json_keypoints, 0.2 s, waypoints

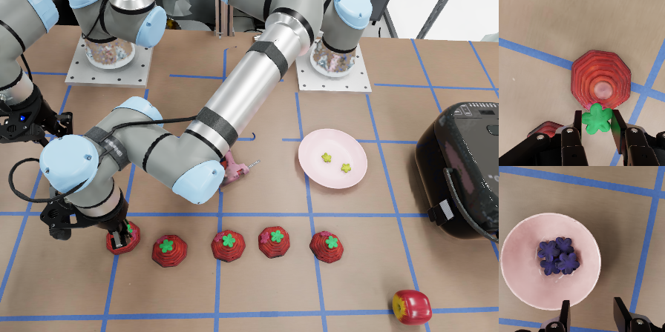R 417 -400 121, 0 0 -100, 18 -98 0, 43. L 618 -218 76, 0 -1 -100, -95 -33 1, 30. Camera 857 11 802, -49 7 -87, 2 100 7
{"right": {"points": [417.1, -399.5, 241.2, 411.5, -368.9, 121.1, 422.8, -430.8, 121.3]}, "left": {"points": [618.6, -216.7, 196.5, 594.3, -225.8, 76.6, 641.9, -209.4, 76.3]}}

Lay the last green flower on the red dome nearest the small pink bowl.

{"right": {"points": [417.0, -399.7, 241.2, 411.5, -368.6, 121.1, 422.8, -431.2, 121.3]}, "left": {"points": [613.1, -233.0, 190.1, 603.2, -236.6, 70.2, 622.1, -229.5, 70.1]}}
